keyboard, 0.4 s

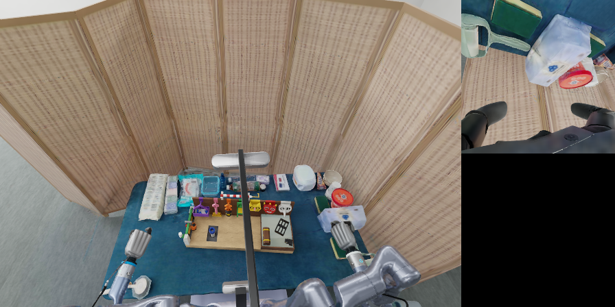R 506 993 439, 52 72 45, -55 -12 83, 72, tips -16 84 134, -22 148 134, -28 81 85, -45 82 78, -63 85 72. L -432 998 412, -26 82 51, 43 -37 82, 67, tips -1 81 134, 12 141 149, 16 84 79, 34 90 74, 51 88 66. Camera 1252, -2 73 69, 100 2 0

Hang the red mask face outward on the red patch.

R> z6 L> a15 f1 s4 k1 q2 l1 z7
